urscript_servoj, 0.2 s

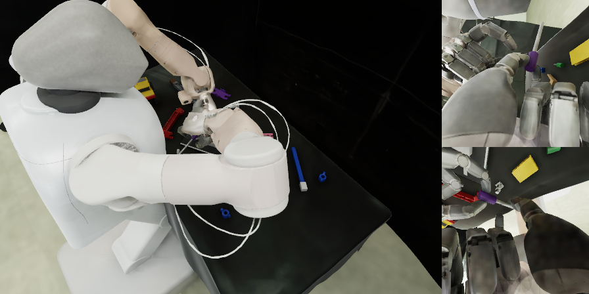R joints 121 -45 -49 117 -128 -29 27, 285 -37 176, 10 29 -95, 19 -94 -27, 27, tips -46 -79 199, -42 -112 197, -22 -78 97, -3 -80 91, 16 -85 80. L joints 103 -23 -46 80 -23 39 18, 313 -6 152, -89 -41 -19, 38 -47 -80, 13, tips -40 85 192, -40 108 193, -25 78 97, -3 80 93, 15 86 83. Camera -18 -594 950, 36 49 -79, 80 -61 -1
servoj([2.1178, -0.7812, -0.8521, 2.0482, -2.2290, -0.5049, 0.4778]) # right
rq_move(183) # right
set_thumb([-0.046, -0.079, 0.199]) # right
set_index([-0.042, -0.112, 0.197]) # right
set_middle([-0.022, -0.078, 0.097]) # right
set_ring([-0.003, -0.080, 0.091]) # right
set_little([0.016, -0.085, 0.080]) # right
servoj([1.7918, -0.4005, -0.8080, 1.4017, -0.3940, 0.6731, 0.3156]) # left
rq_move(220) # left
set_thumb([-0.040, 0.085, 0.192]) # left
set_index([-0.040, 0.108, 0.193]) # left
set_middle([-0.025, 0.078, 0.097]) # left
set_ring([-0.003, 0.080, 0.093]) # left
set_little([0.015, 0.086, 0.083]) # left

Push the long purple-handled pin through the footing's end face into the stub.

rq_move(176) # right
servoj([1.7297, -0.3154, -0.8494, 1.3121, -0.2952, 0.7521, 0.3445]) # left
rq_move(255) # left
